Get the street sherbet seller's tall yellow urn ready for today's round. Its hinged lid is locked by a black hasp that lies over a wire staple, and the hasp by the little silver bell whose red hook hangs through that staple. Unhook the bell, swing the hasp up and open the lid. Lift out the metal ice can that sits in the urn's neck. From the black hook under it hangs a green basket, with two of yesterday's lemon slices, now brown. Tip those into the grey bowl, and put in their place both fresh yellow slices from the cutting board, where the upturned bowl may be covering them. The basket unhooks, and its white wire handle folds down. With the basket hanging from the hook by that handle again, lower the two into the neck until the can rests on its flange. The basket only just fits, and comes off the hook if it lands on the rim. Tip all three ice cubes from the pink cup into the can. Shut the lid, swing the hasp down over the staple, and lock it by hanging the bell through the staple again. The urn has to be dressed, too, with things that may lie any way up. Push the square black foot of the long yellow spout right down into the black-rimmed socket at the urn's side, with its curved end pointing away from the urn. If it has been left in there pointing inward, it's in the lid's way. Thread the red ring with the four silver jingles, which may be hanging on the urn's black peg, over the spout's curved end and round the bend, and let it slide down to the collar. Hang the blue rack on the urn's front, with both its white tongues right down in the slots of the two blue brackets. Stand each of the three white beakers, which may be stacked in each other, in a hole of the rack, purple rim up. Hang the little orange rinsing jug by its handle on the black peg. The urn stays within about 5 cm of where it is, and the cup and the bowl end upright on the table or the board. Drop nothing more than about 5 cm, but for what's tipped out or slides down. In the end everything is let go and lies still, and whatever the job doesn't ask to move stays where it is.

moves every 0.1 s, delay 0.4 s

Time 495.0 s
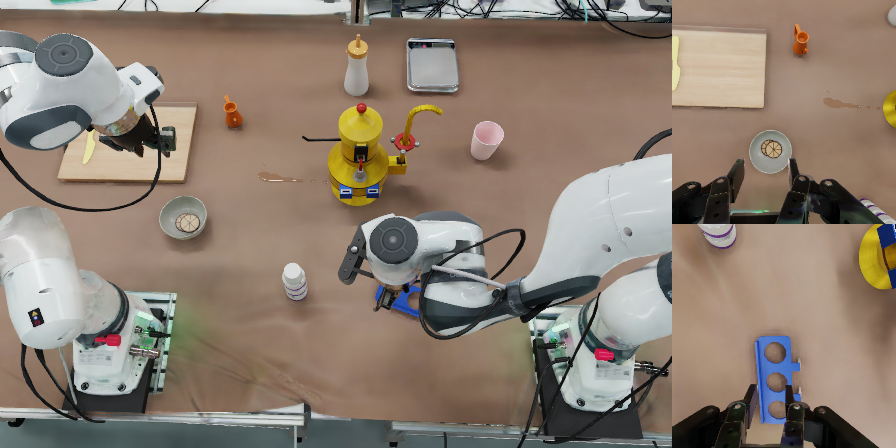C564 R532752339511598519540478589030e621619314 L409712394499597523600500502046e314649306

R514527487501499499500 Le496503506
R514524488 Le496503506
R514521489500499499500
R514518491
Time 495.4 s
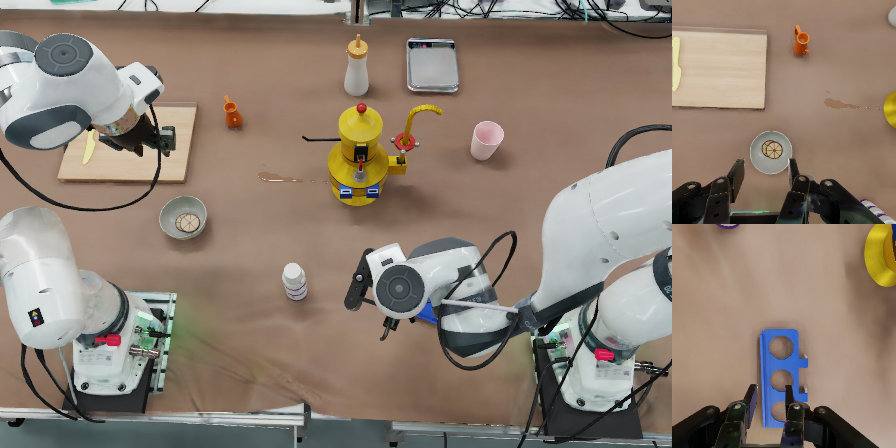C564 R535759333511595528537470588030e618619319 L408712394499597523600500502046e313649306

R514516493502499498500
R515515495
R515515495
R514513496
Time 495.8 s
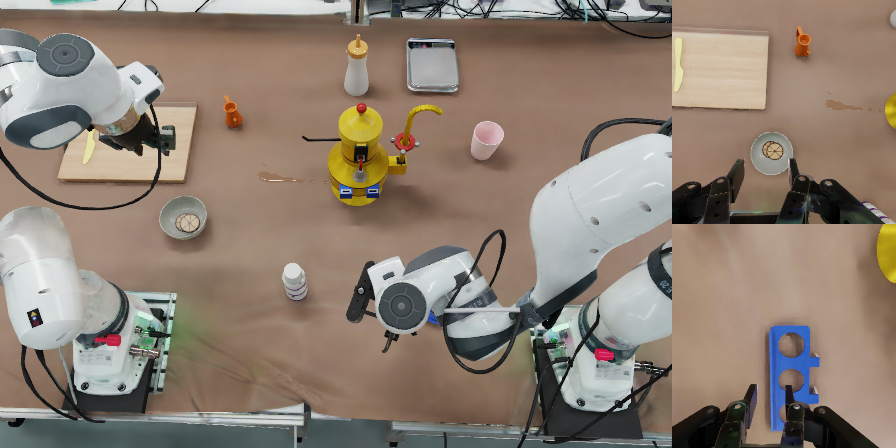C564 R535764330511595529536469588030e614621325 L408712395498597524600501503046e313650307

R513510499
R512508501
R511507502
R511507502
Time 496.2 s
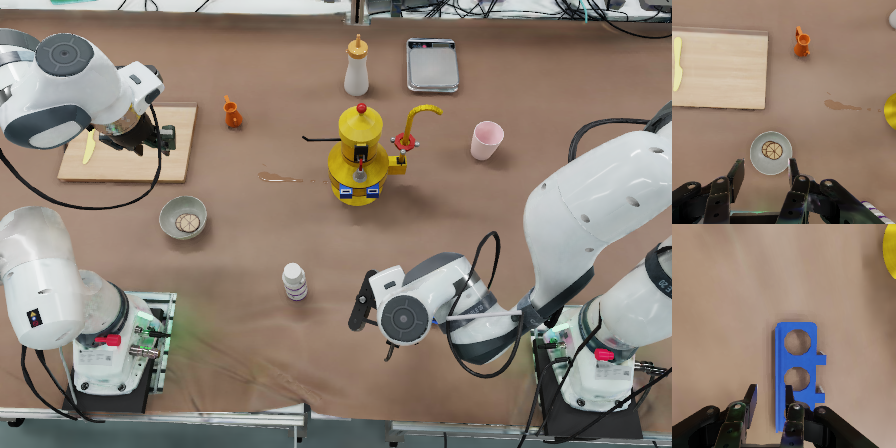C564 R536767328511595530535468588030e612622328 L409712394499597524600500503046e313650307

R511507502
R511507501
R511507501
R511507501
R511507501
R511506501
R510506501
R508505501
R506503501
R506503501
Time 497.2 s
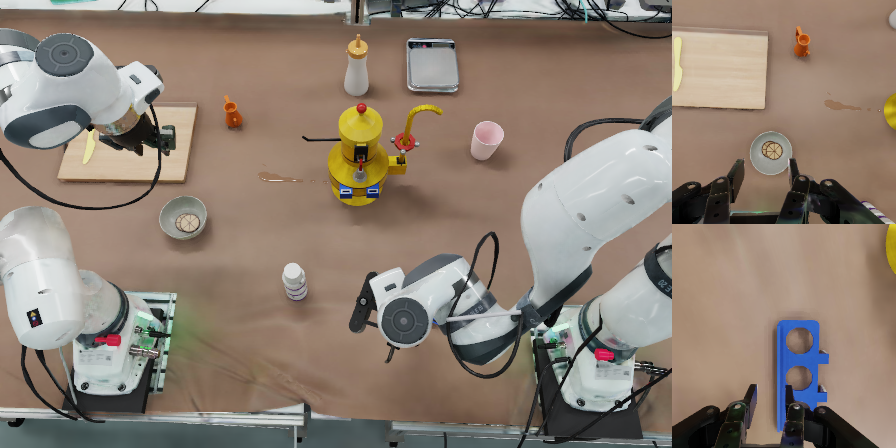C564 R537768327511595530535468588030e611622329 L409712394499597524600500503046e313650307

R506503501
R506503501
R505503501
R505502501
R504502500
R503502500
R503501500
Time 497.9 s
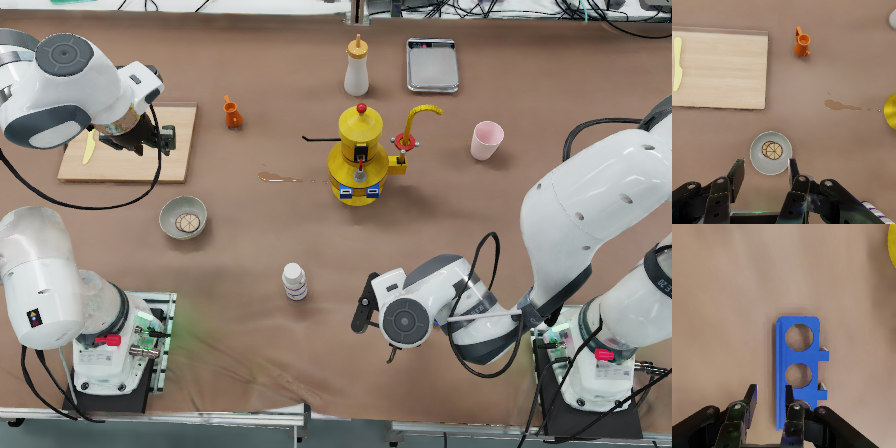C564 R538768327512595530535467588030e611622329 L409712394499597524600500503046e313650307

R503501500
R503501500
R503501500
R503501500
R503501500
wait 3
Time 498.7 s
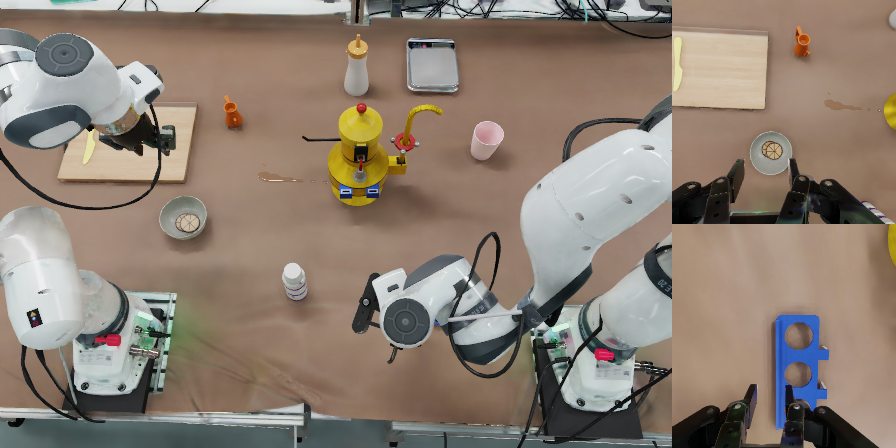C564 R539769327513594530535467588030e611622329 L409712394499597524600500503046e313650307

hold
hold
R503511505
R506520508
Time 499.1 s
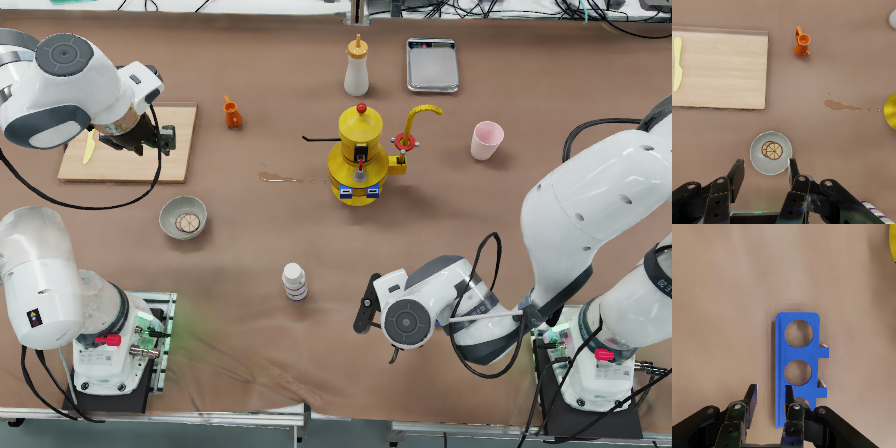C564 R539769327513594530534467588030e611622330 L409712394499597524600500503046e313650307

R508526510
R507529506
R505527502
R502523500
R500519499
R498515500
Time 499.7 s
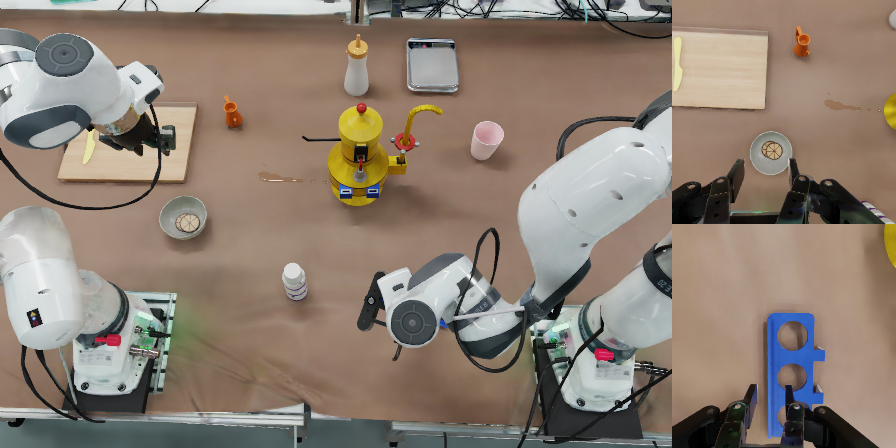C564 R541773331511594533535465587030e610623332 L409712394499597524600500503046e313650307

R496512500
R495510501
R494510501
R494510501
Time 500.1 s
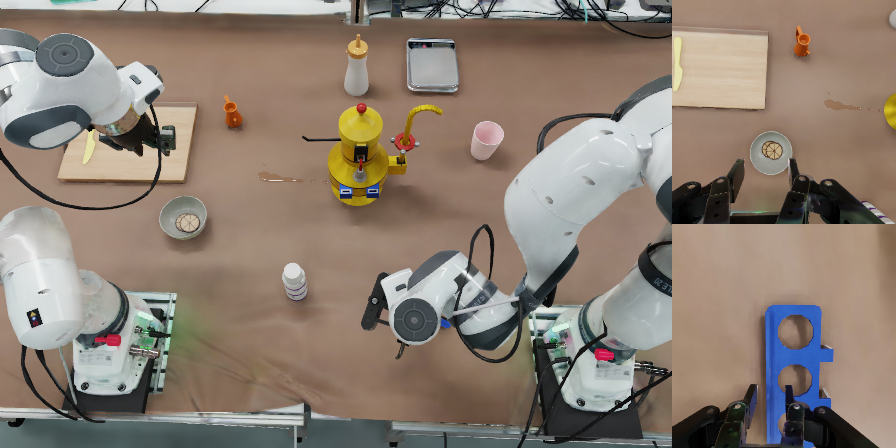C564 R543779332512594531535466588030e606626337 L409712394499597524600501503046e313650307

R494509500
R494507499
R494505499
R493503499
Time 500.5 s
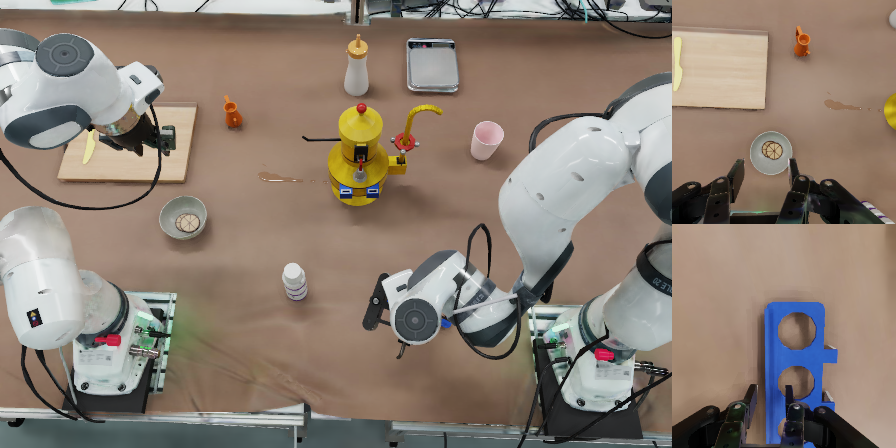C564 R544782333512594531535466588030e604627340 L409712394499597524600501503046e313650307

R493502500
R493502500
R493502499
R494502499
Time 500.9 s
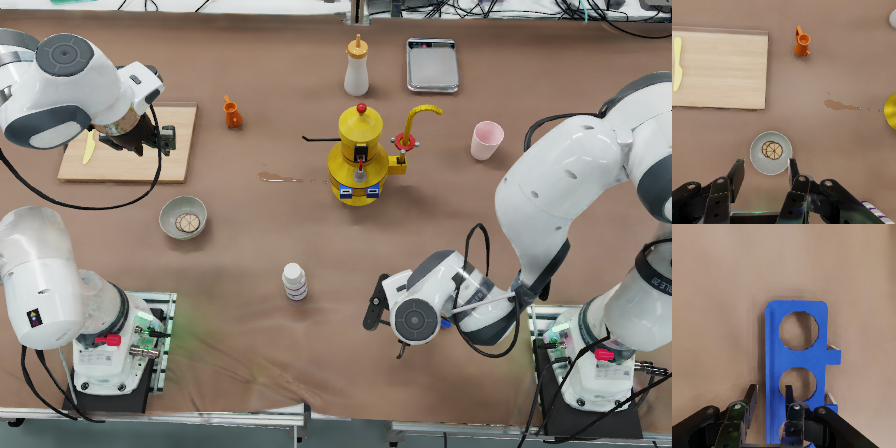C564 R544783333513594531535467588030e603628341 L409712394499597524600501503046e313650307

R494502499
R494502500
R494502500
R494502500
R494502500
R494502500
R495502499
R496502499
R498502499
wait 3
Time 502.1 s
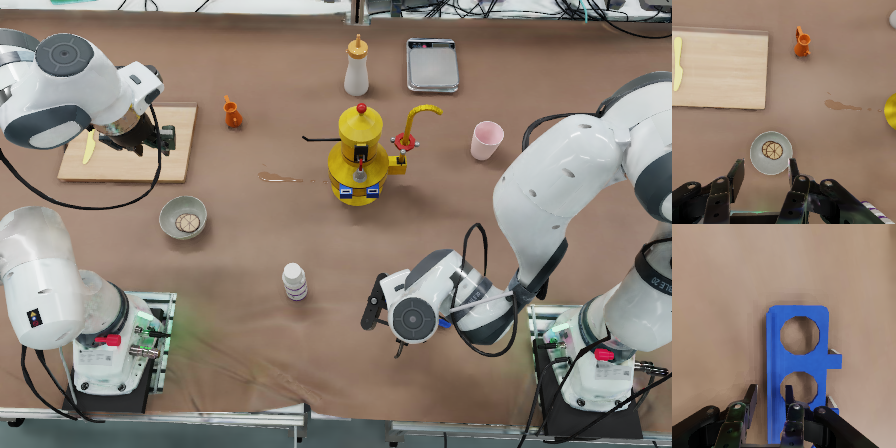C564 R543783333512594530535467588030e603629341 L408712394499597524600501503046e313650307

hold
hold
hold
hold
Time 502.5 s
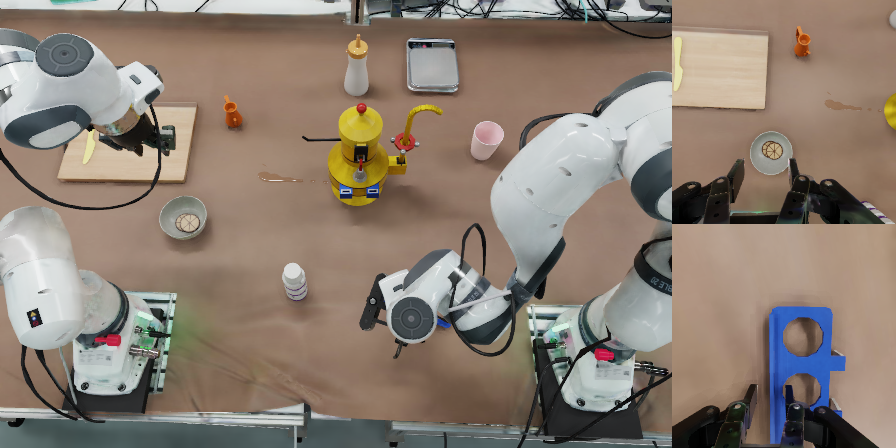C564 R542784332512595530535468588030e602629342 L408712394499597524600501503046e313650307

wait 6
R500500500500500500493
R500499500501500500493
R500499500501500500490
hold
hold
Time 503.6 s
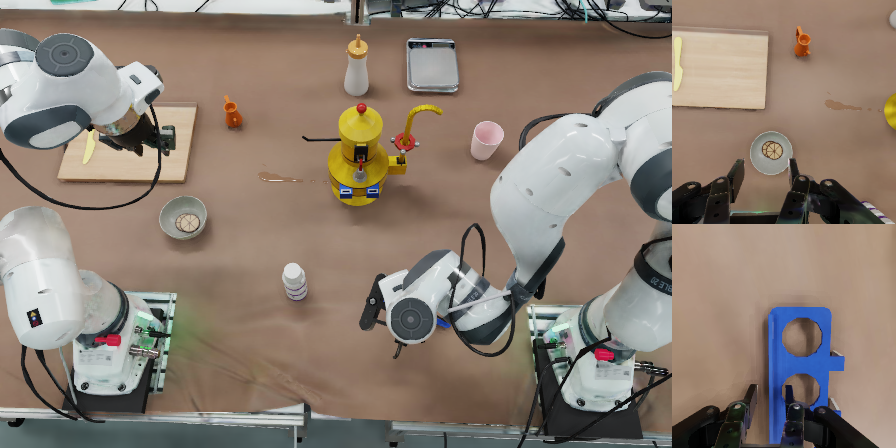C564 R542784333512594530535467588030e602629342 L408712394499597524600501503046e313650307

hold
hold
hold
hold
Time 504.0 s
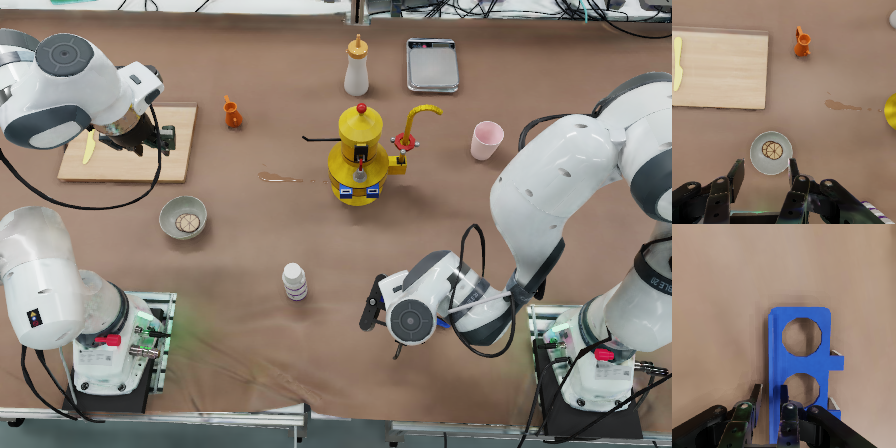C564 R542783333513594531535467588020e602629342 L408712394499597524600501503046e313650307

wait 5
R500500500500500500494
R500499500500500500494
R500499500500500500491
hold
R500499500500500500493
hold
R500499500500500500489
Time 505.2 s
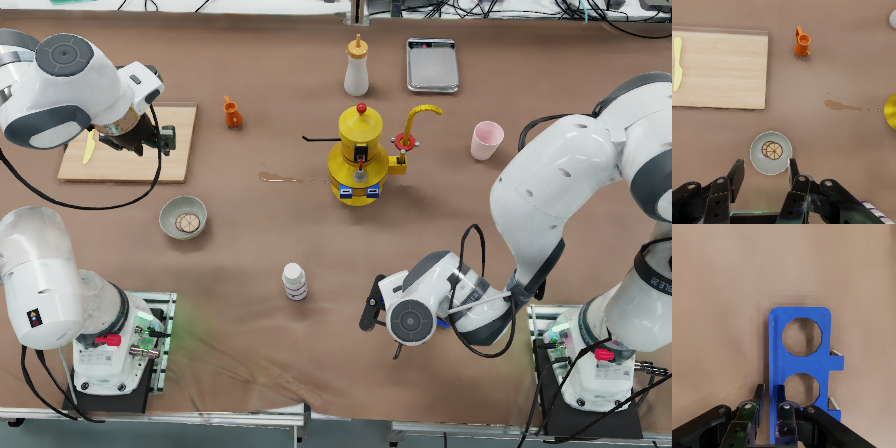C564 R542783333513594531535466588014e602629342 L408712394499597524600500503046e313650307

R500499500500500500493
R501499500500500500493
hold
hold
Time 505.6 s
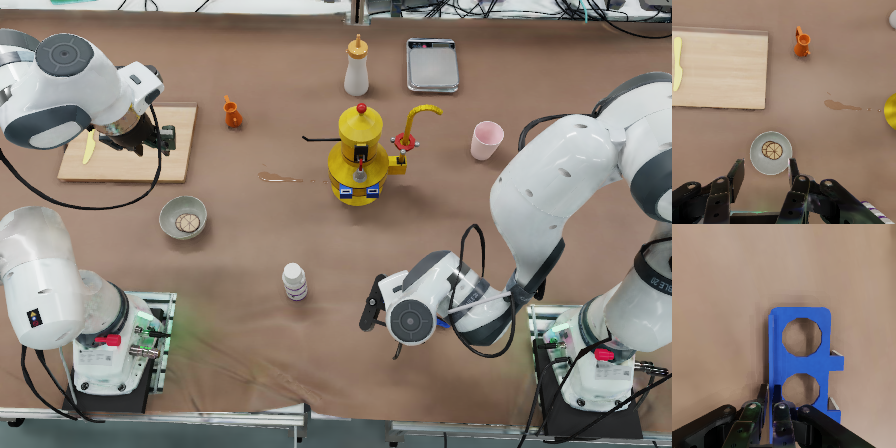C564 R542783333513594531535467588007e602629342 L409712394499597524600500503046e313650307

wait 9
R501486501
R501472501
R497459507499498500496
R495449517500496501496
R486449535498491502496
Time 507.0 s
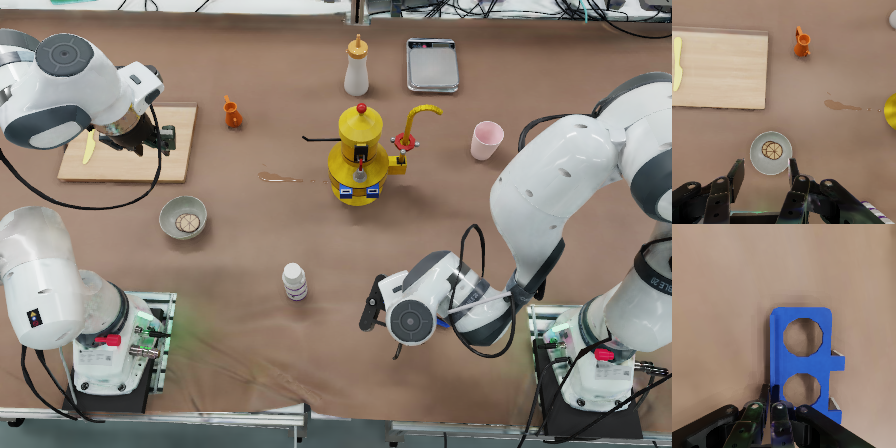C564 R542783332513594531535467588004e603629341 L409712394499597524600500503046e313650307

R479452548496488503496
R472456557494486504496
R467459559492485504496
R462459556491485505496
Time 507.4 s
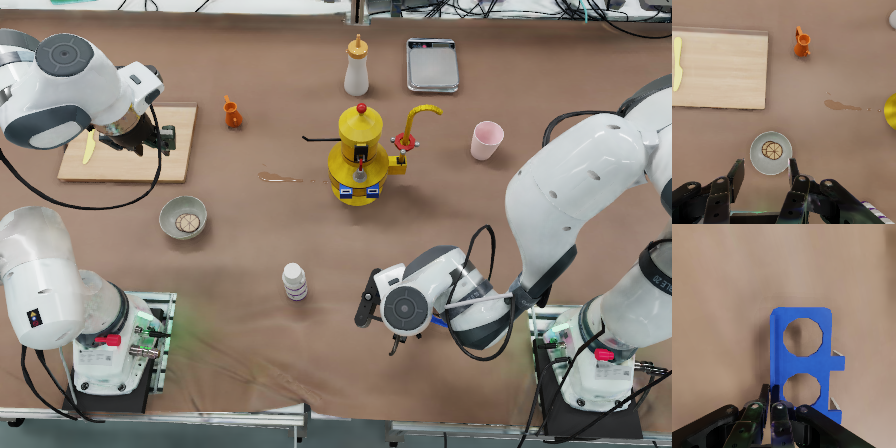C564 R540774331514596525534471590004e609625336 L409712394499597524600500503046e313650307

R458459553490485505496
R457459552489485505496
R458459552488485504496
R462464548488487502496
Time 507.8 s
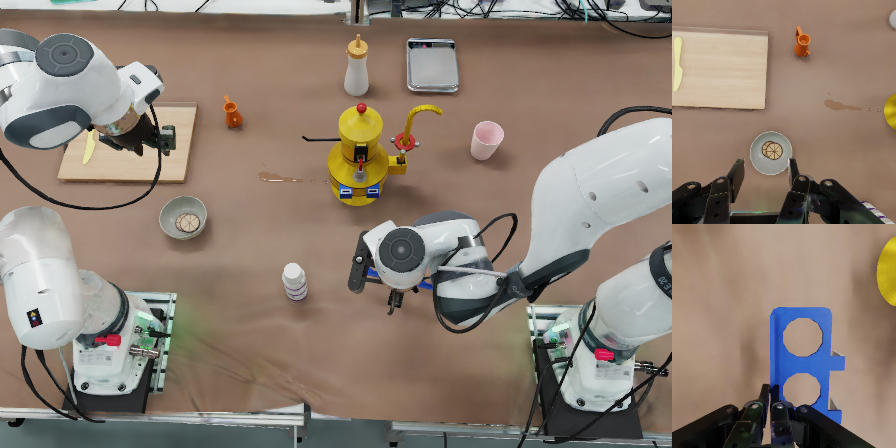C564 R534762346509598520522479595004e617620326 L409712394499597524600500503046e313650307

R465473540488489502496
R469482531488491501496
R475492520489493501496
R481500518490495501496
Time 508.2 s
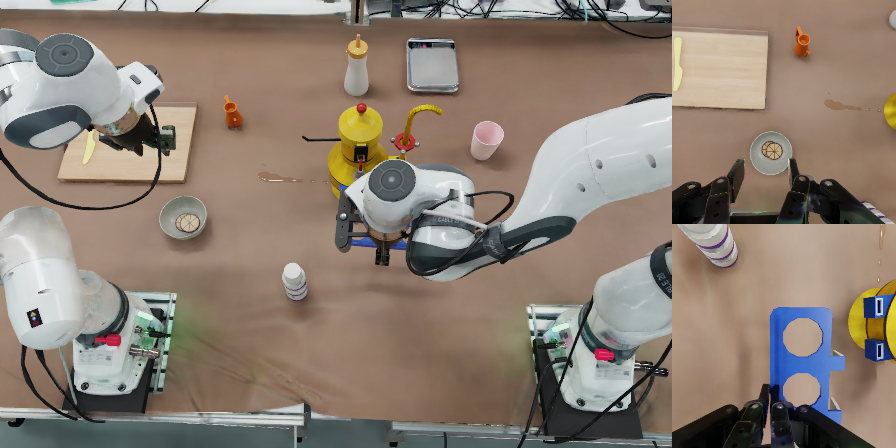C564 R524750363503599513508487599004e618620328 L409712394499597524600500503046e313650307

R485506518493496501496
R489508520495497501496
R491507517496498501496
R492507516497498500496
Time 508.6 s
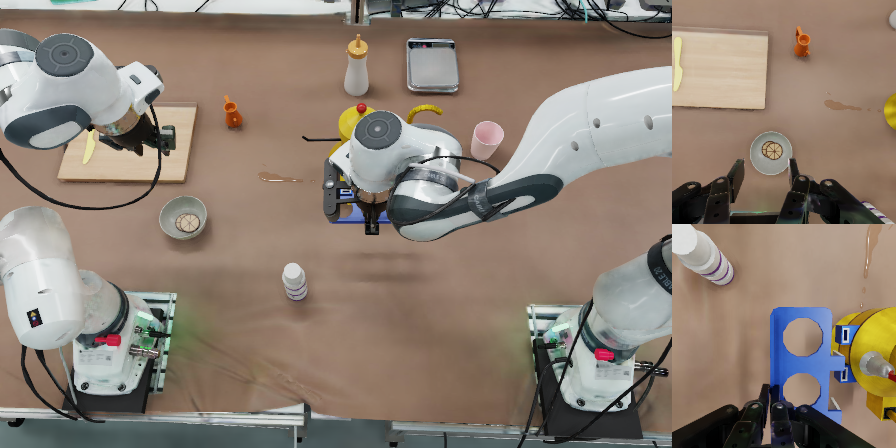C564 R517743372501600506500494600004e618621336 L408712394499597524600500503046e313650307

R493507515498498500496
R493508515
R493509515
R493509515
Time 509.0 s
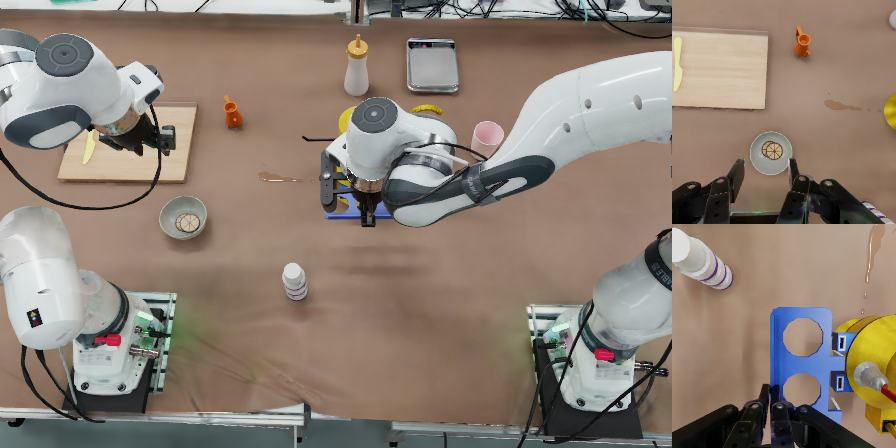C564 R515744375500600502499498600004e617623341 L408712394499597524600500503046e313650307

R493509514
R493508511
R492507509
R492505507
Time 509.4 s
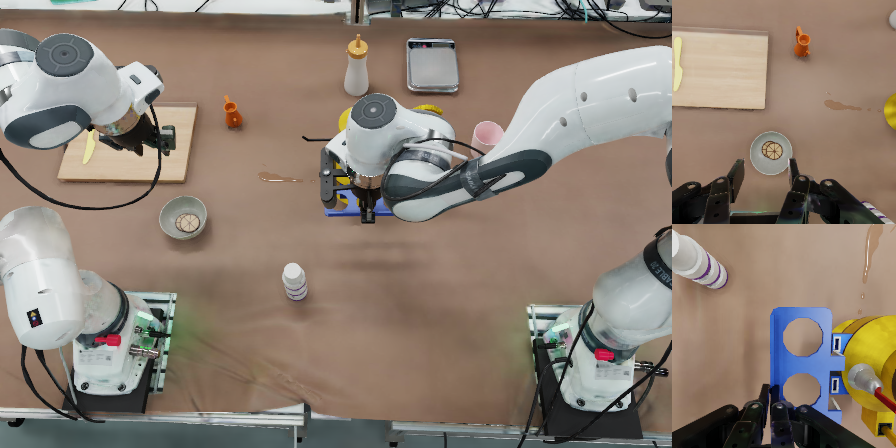C564 R515745378500600502498498600004e617624344 L408712394499597524600500503046e313650307

R492504507
R493504507
R493504507
R493504507
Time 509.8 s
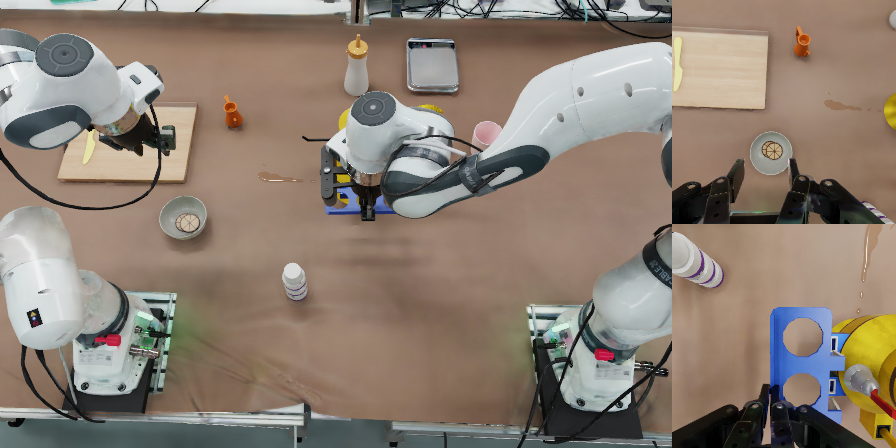C564 R516746379500600501498499600004e616625346 L408712394499597524600500503046e313650307

R493504507
R493504507
R494504507
R494504506
R496504503
R497503502
R498501501
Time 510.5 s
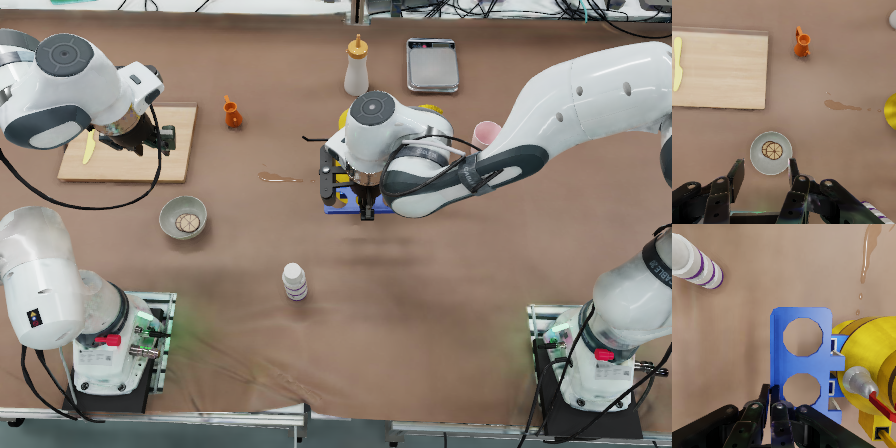C564 R515746380500600502498498600004e616625346 L408712394499597524600500503046e313650307

R499500502
R499500502
R499500502
hold
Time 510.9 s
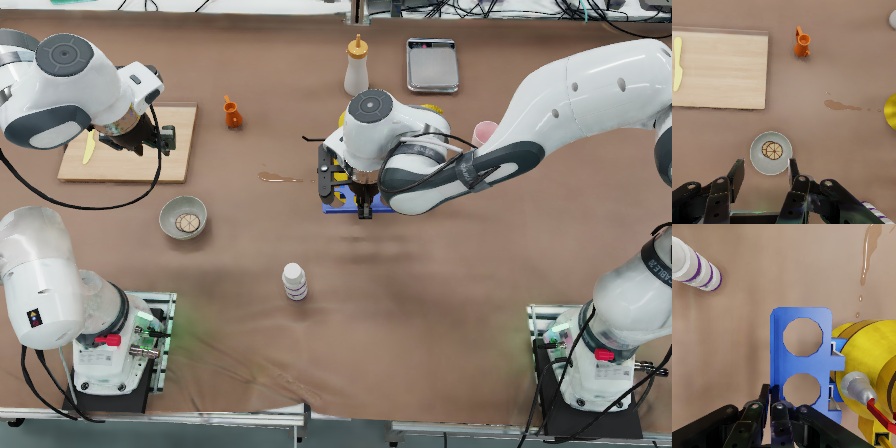C564 R514747381500600501498499600004e615626348 L408712394499597524600500503046e313650307

hold
hold
hold
hold
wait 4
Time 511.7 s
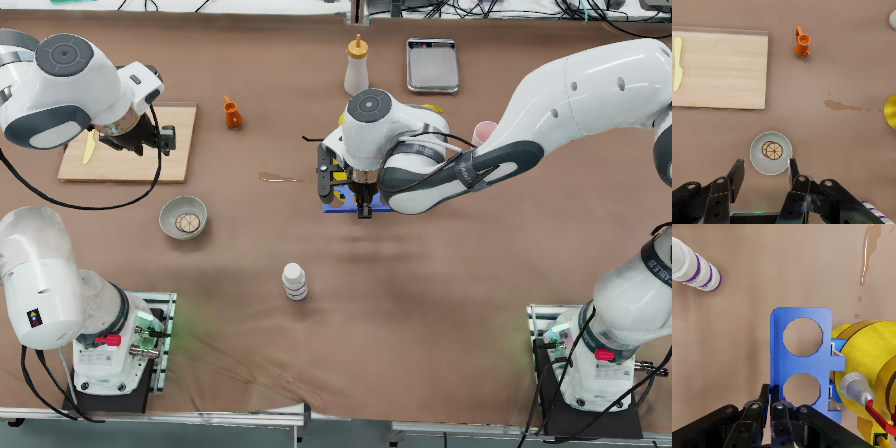C564 R514747381500600501497499600004e615626349 L408712394499597524600500503046e313650307

hold
hold
R500503500
R500506500
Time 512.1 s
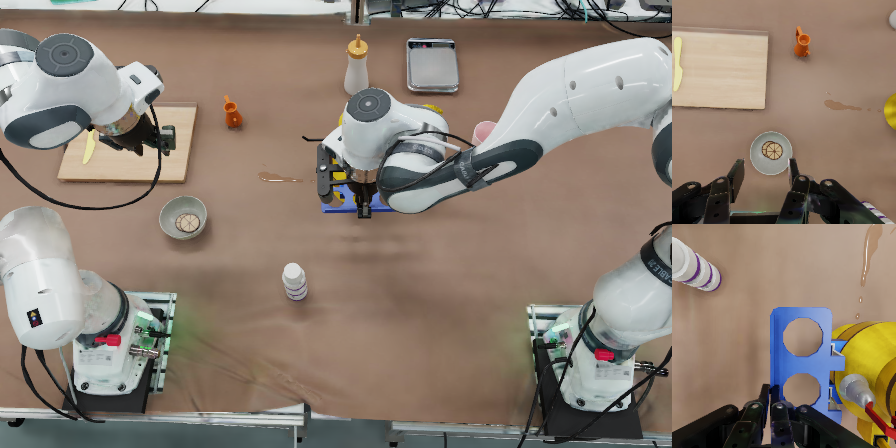C564 R514747381500600500497500600004e615627349 L408712394499597524600500503046e313650307

R499507500
R498509500
R497509500
R496508500
R496506500500503502496
R496503500500503502496
R496502500501503502496
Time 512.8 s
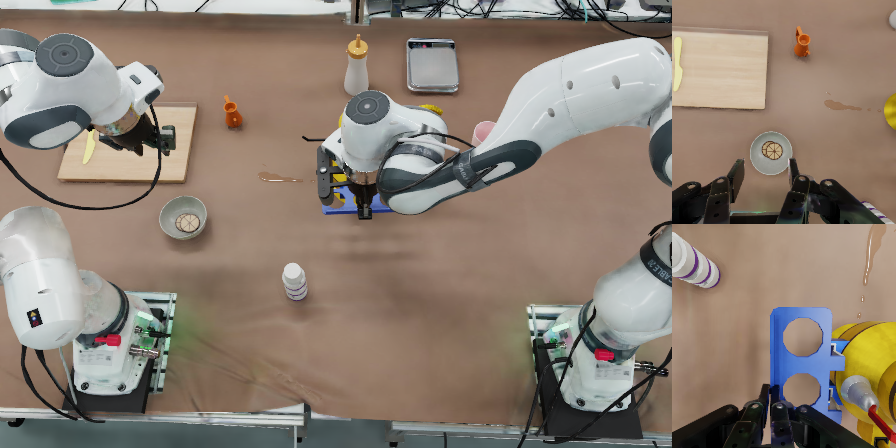C564 R514749381501600501495499600004e615627350 L408712394499597524600500503046e313650307

R496501500501503502496
R496501500501503502496
R496501500501503502496
R496501500501503502496
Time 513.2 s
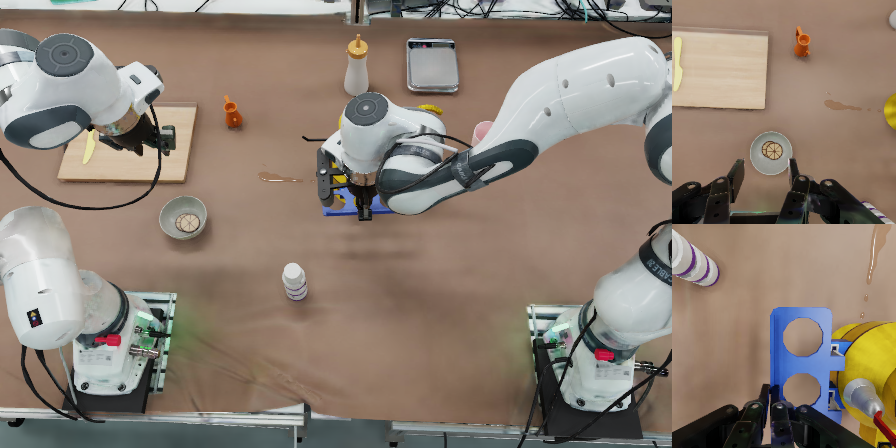C564 R514751381501600500495500600004e614628351 L408712394499597524600500503046e313650307

R496500500501503502496
R496500499501503502496
R496500499500503502496
R496501500500502502496
R496501500500502502496
R496501500500502502496
R496501499500502502496
R496501499501502502496
R497501499501502502496
R498501499501502502496
R498501499
hold
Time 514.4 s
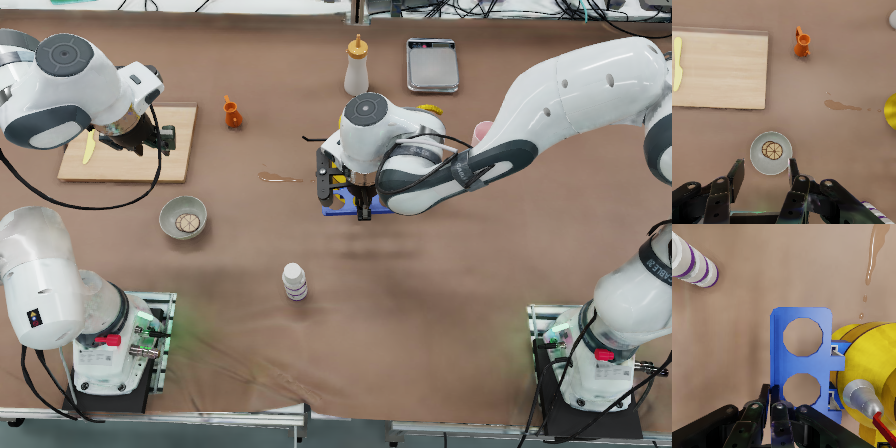C564 R514751381501600500495500600004e614628351 L408712394499597524600500503046e313650307

hold
hold
hold
hold
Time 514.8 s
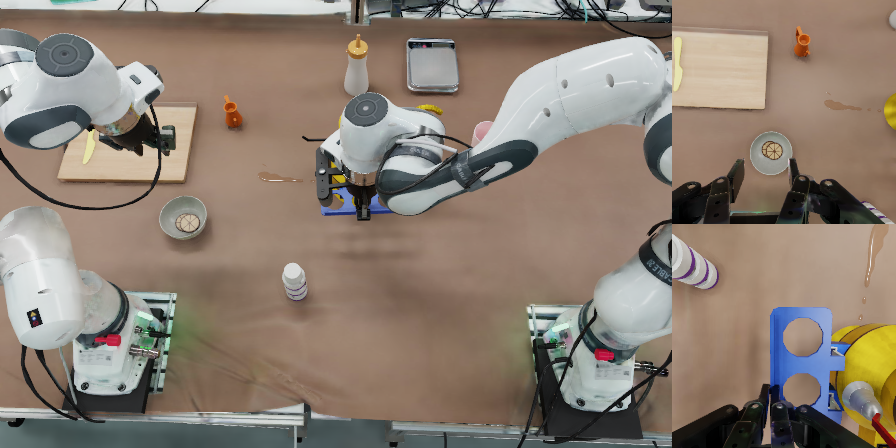C564 R513751381500600500495500600004e614628351 L408712394499597524600500503046e313650307

R501502499
R502502499
R502501499
R502500500
hold
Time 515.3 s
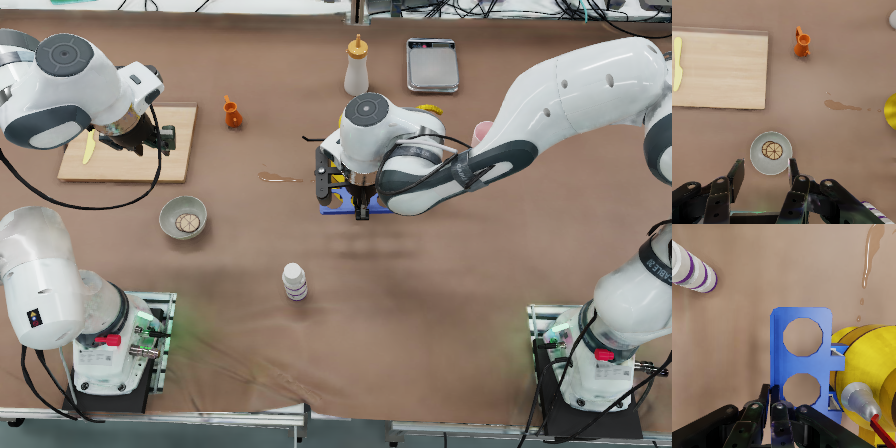C564 R512751382499600501497499600004e614628351 L408712394499597524600500503046e313650307

hold
hold
hold
hold
R502500501
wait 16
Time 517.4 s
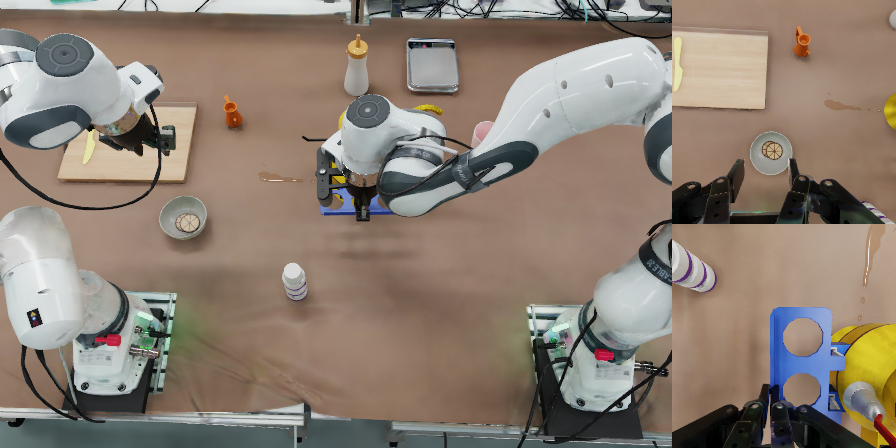C564 R513751381499600501497499600004e614628351 L408712394499597524600501503046e313650307

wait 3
R500502500
R500506499
R500509499
R499512499
R499515500
R498517500
R498518500
R498520500
R498521500
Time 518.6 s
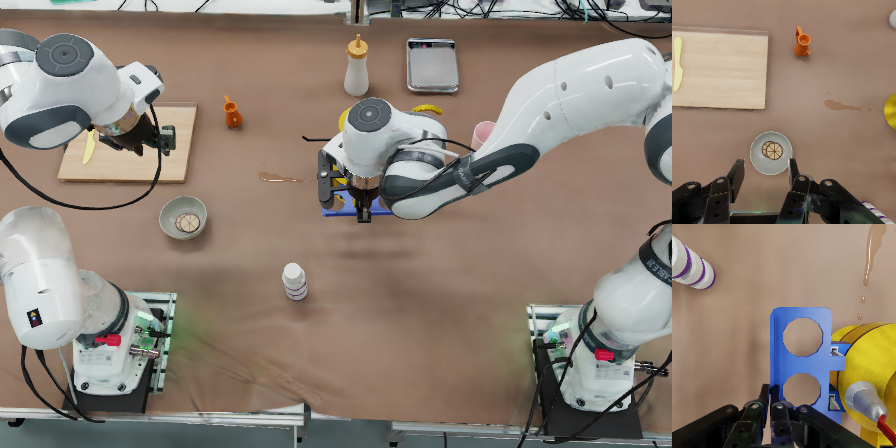C564 R513752381499600502496498600004e614628351 L408712394499597524600501503046e313650307

R498523500
R498523500498502498496
R498520500498501498496
R498518501497501498496
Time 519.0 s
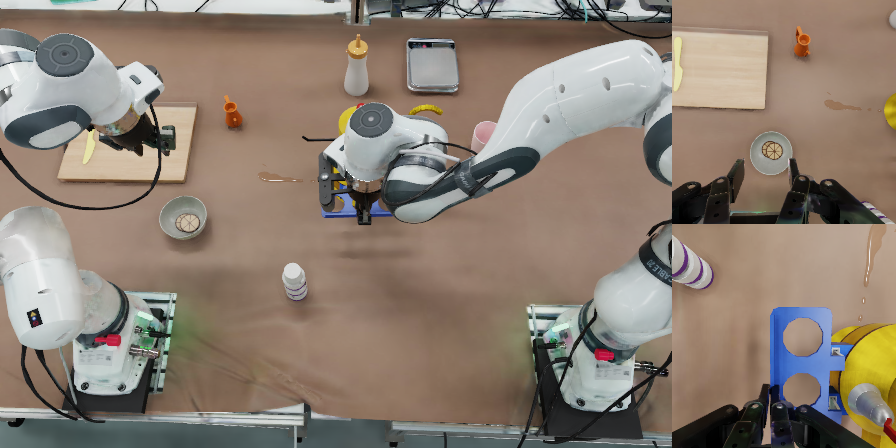C564 R513754381498600504496496600004e614628351 L408712394499597524600501503046e313650307

R498515501497501498496
R498515501497501499496
R498515501497501499496
R499515501497501499496
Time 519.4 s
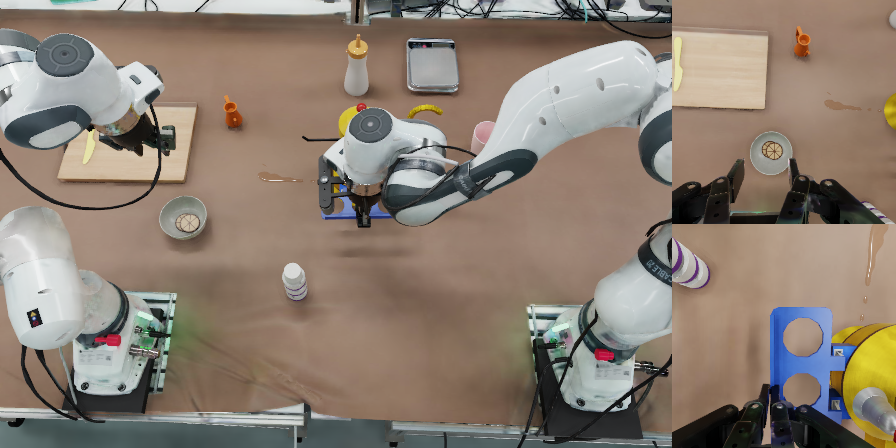C564 R513756381498600504497496600004e613629352 L408712394499597524600501503046e313650307

R499515501497501498496
R499514501497501498496
R499516501497501498496
R498517501497501499496
R498517501497501499496
R499517501497501499496
R499516501497501498496
R499515501497501498496
R499515501497501498496
R499515501497501498496
R499515501497501498496
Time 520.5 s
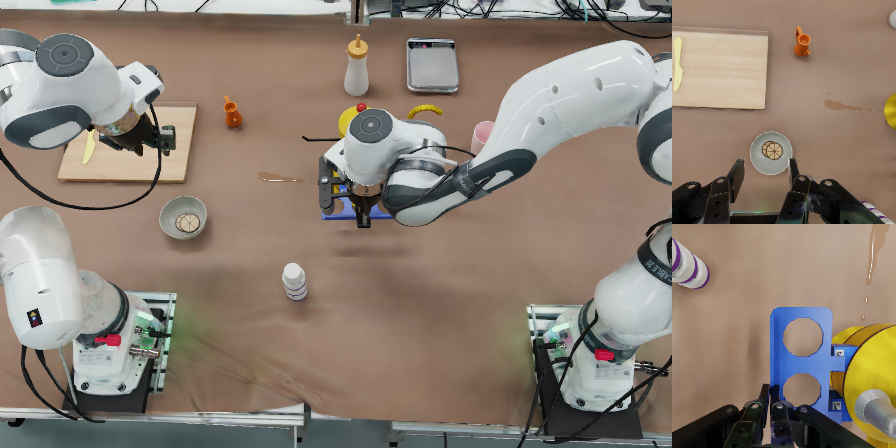C564 R513757381498600504497496600004e613629353 L408712394499597524600501503046e313650307

R499514501497501498496
R499514501497501498496
R499514501497501498496
R499513501498501498496
R499512501
R499511501
R499511501
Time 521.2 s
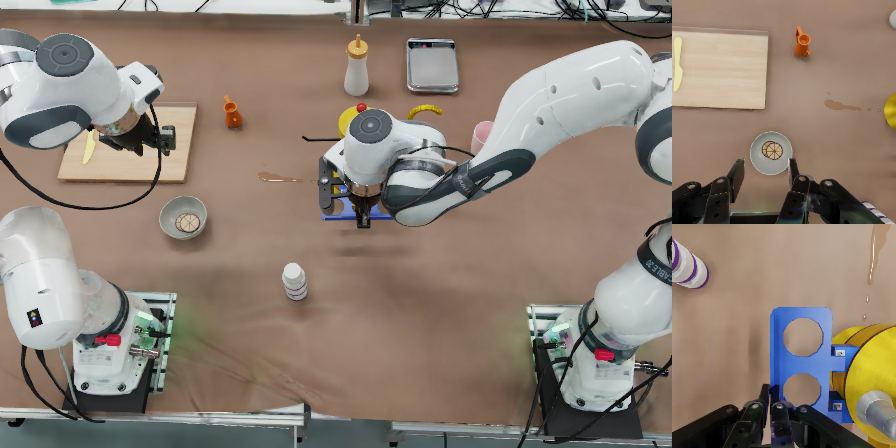C564 R513758381498600504497496600004e613629353 L408712394499597524600501503046e313650307

R499510501497501499496
R499510501
R499508501
R499506501
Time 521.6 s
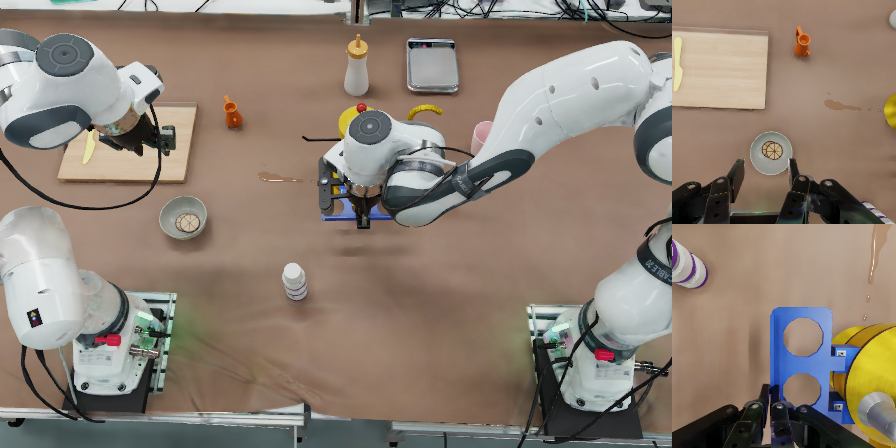C564 R513758381498600504497496600004e612630354 L408712394499597524600501503046e313650307

R499506501
R499506501498500499521 L512505492499495499500
R499506501498500499521 L524510484498490498500
R499506501498500499521 L532514478497486498500
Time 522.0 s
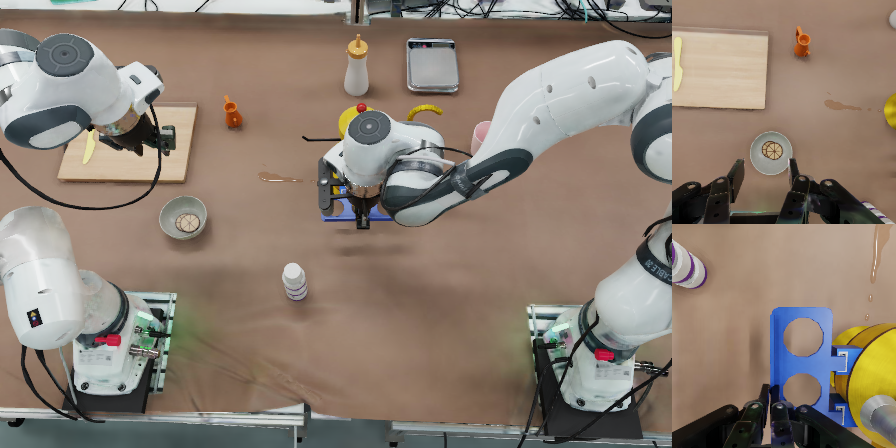C564 R513759381498600503498497600004e612630354 L408712394499597524600501503046e313650307

R498504499498500499511 L538518475497483499500
R495501496 L541520473496483499500
R494499496 L541519474496483499500
R495498496 L541518473496483499500
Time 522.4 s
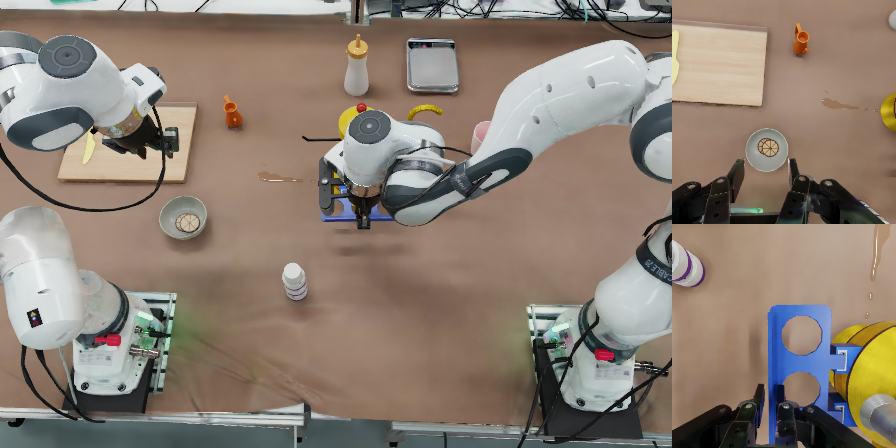C564 R514760382499600503498497600019e612631355 L411713392500597522600499508046e314648308

R495498496 L541517473496483499500
R495498496 L540516473497483498500
R495485496 L540516473497483498500
R496472495 L541515473497482498500
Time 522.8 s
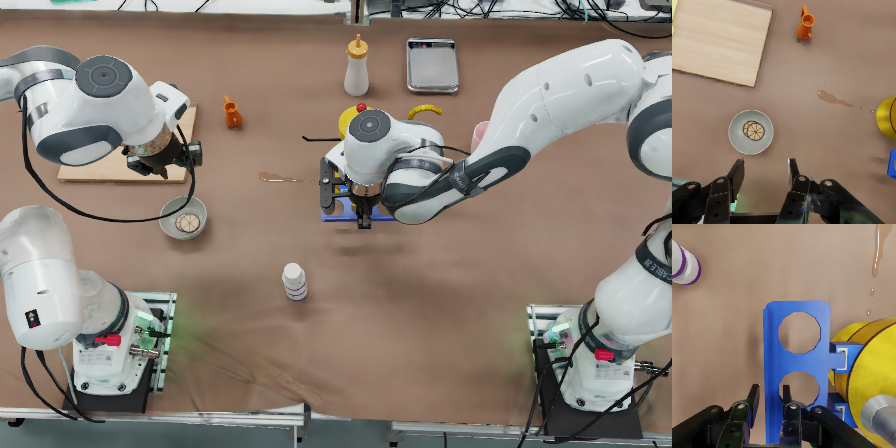C564 R514761382499600502499498600024e612631356 L422718385498598519597498523046e320641310

R496461495 L540514473496483498500
R510456495 L540514473496482499513
R525455497 L541513473496482499513e540476516
R537457499 L541512474497483499512e541477514
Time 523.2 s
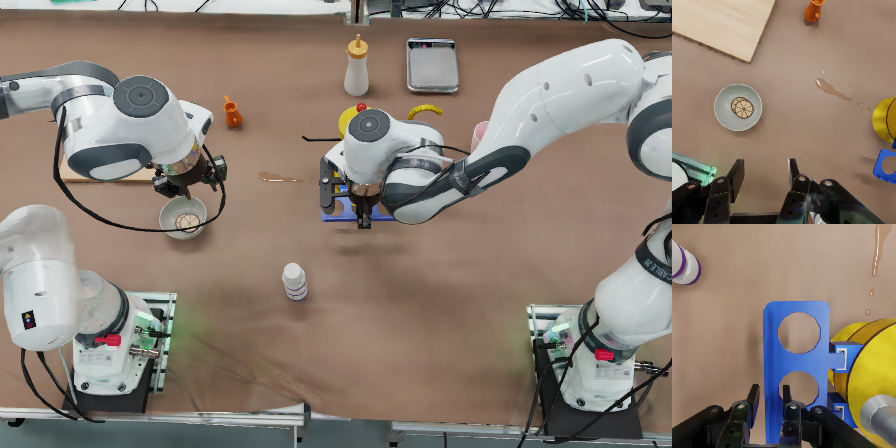C564 R514761382500600502499498600024e612631356 L433723377497599515592497538046e328633315

R549464498 L541512475497483499500
R557470497504499498500 L541512475497483499500
R562475497505499498500 L542512474496482499500
R550483499506500498500 L532507481497487499500
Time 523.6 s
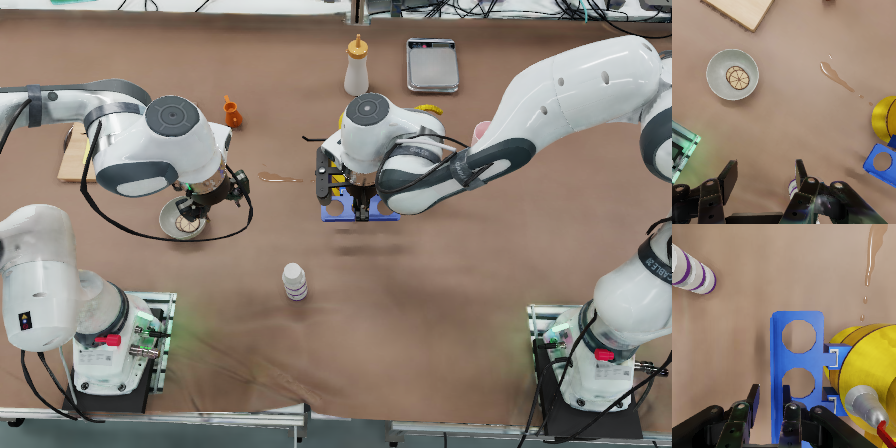C564 R513751382499600499498501600024e614628351 L444729368498599511585496553059e337627319

R551483501506500498500 L532507481497487499500
R551482500505501498500 L534507479497486499500
R555480501504500499500 L538509475497484498500
R544483504505501499500 L530506479498488499500
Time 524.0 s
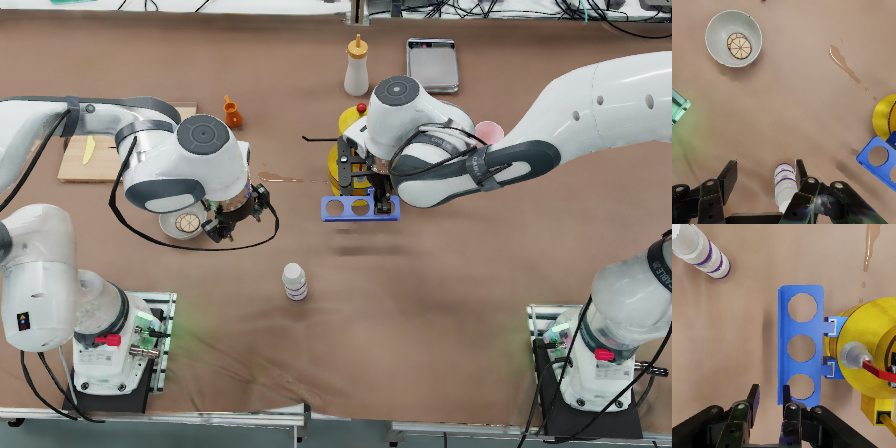C564 R524743381498600496497504600024e620621336 L454733361498600507576497565060e349621321

R544481502505501500500 L531508478498487499500
R545480498504500500500 L534508477497486499500
R547479496503500500500 L536509475497484498500
R539481497503500501500 L530506479497487499500
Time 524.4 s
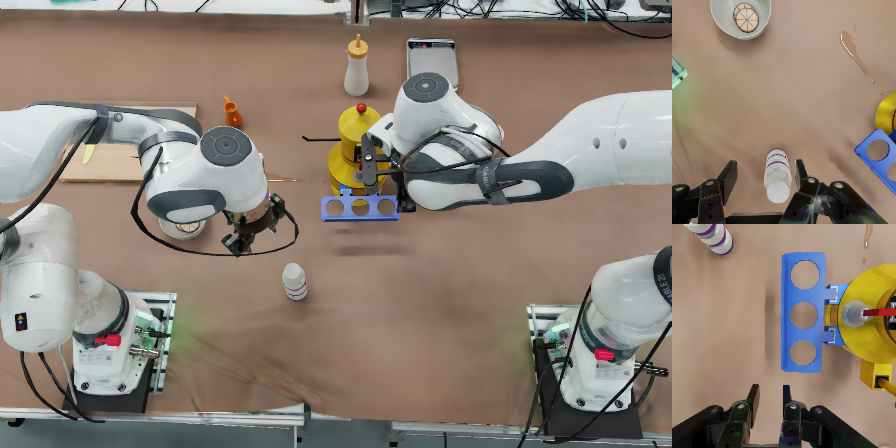C564 R536739380500600497497503600024e622618318 L462737356499600504567498574060e358619322

R535482497504500501500 L521503486498492500500
R531484495503500502500 L513499492499495500500
R528486494 L508496495499496499500
R525488495 L506494495500497499500
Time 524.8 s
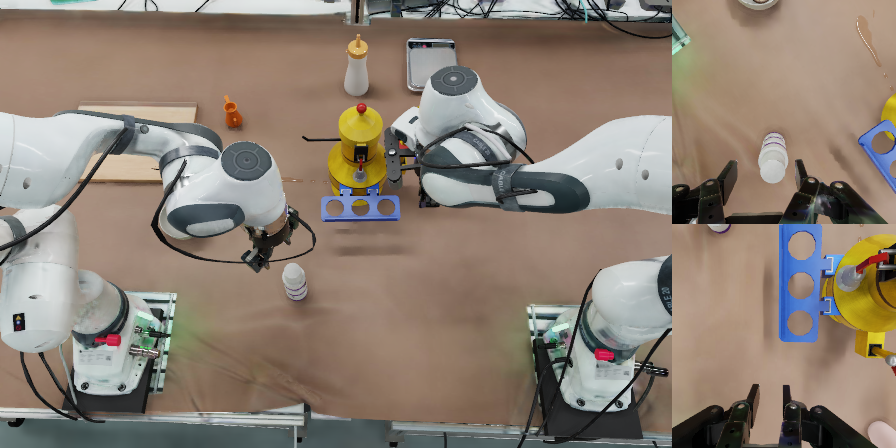C564 R547735381501600498497502600024e624619306 L470740350500600501558499582060e366617324

R522489495 L504493494500497499500
R519490494 L504494494500497499500
R516491494 L504494494500497499500
R515491494 L504494494
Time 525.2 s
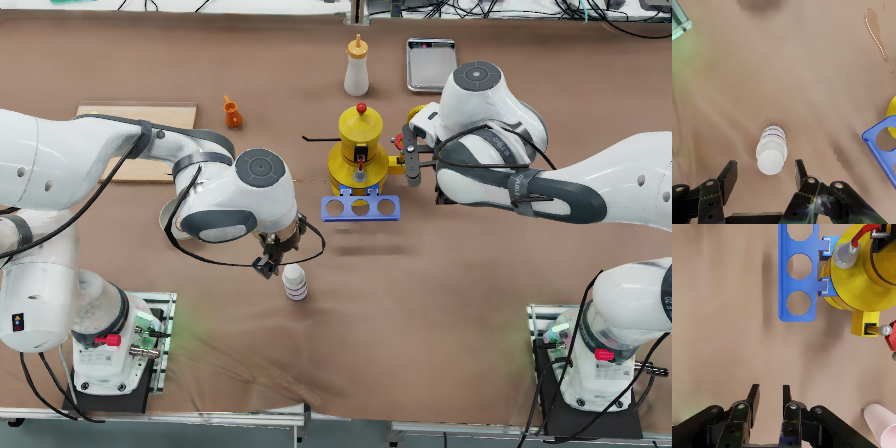C564 R555732381502600499498501600024e627620298 L473742348499600501555500584060e371617324

R514491494 L504494494
R514491494 L504494494
R511493493 L503494495
R509494493 L501495497
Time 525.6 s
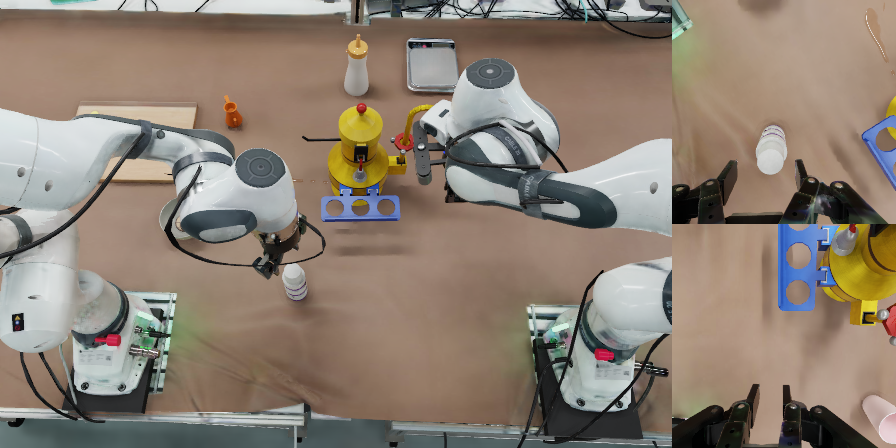C564 R559730381502600500498501600024e629621294 L473742348499600501554500584060e371617324

R506495493 L499496499
R505495493 L498497501
R505495494 L498497501
R505495494 L497497501
